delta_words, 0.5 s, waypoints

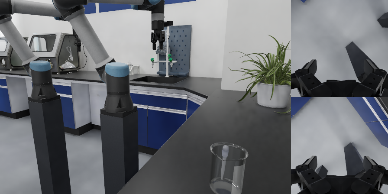R 72 -10 1217, 0 100 2, 37 2 -93, 85. L -508 0 1545, -1 100 -3, 34 -2 -94, 85. Camera 310, 0 23 97, 100 1 0

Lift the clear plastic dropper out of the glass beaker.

R right 104 down 10 near 158 ccw 8 close 16
